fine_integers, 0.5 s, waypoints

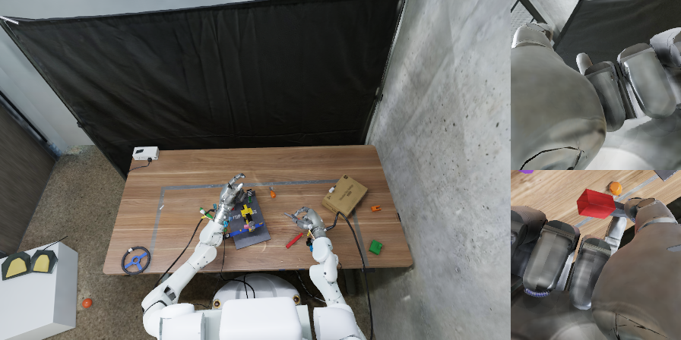R 479 -180 170, 36 64 -68, -74 64 21, 6, tips -36 -156 227, -36 -169 228, -13 -144 130, 6 -146 130, 25 -150 123. L 574 44 339, 9 -74 67, 95 -15 -29, 35, tips -37 141 236, -38 184 236, -12 143 138, 9 144 134, 28 149 125. Camera -86 2 1391, 56 -1 -83, -4 -100 -2
47895,-18046,17050,-8979,22396,6598,588,-3573,-15596,22702,-3567,-16855,22816,-1332,-14416,13035,598,-14567,13009,2471,-15049,12271,57390,4388,33885,4869,8356,-17292,3518,-3738,14097,23586,-3755,18425,23570,-1212,14296,13799,862,14393,13363,2836,14937,12540

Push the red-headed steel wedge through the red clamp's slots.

54493,-5641,30749,-9801,18915,10341,0,-3568,-15590,22703,-3564,-16850,22815,-1332,-14417,13035,598,-14568,13009,2471,-15049,12271,57400,4372,33871,4857,8352,-17281,3360,-3740,14093,23587,-3756,18429,23571,-1212,14296,13800,866,14385,13373,2832,14947,12531
